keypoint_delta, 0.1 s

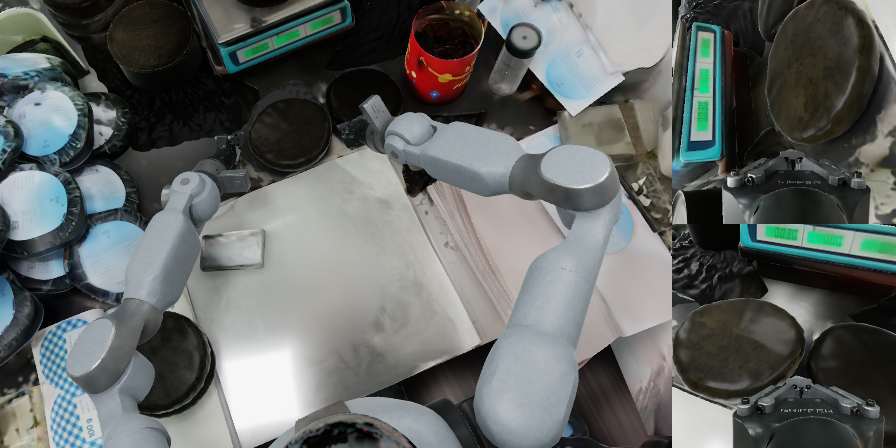R 7 1213 655, -45 74 50, 74 0 68, 0. L -220 1219 640, 19 59 79, 11 78 -61, 0. Camera 1277, 0 95 32, 100 0 0

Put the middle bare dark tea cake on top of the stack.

R497505499500501500500501500 L500505500499499500499499500
